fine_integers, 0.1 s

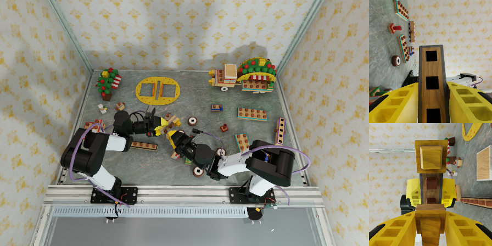R 211 52 180, 67 74 -1, -1 0 -100, 31. L 260 78 178, 9 -100 -1, 1 0 100, 31. Camera -165 3 954, 49 -1 -87, 0 -100 1
21064,5211,17974,-15009,5852,-5652,3052,26018,7808,17786,15749,787,559,3094

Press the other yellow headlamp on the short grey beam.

21058,5217,17974,-15011,5848,-5647,0,25892,7262,17802,15498,601,220,0
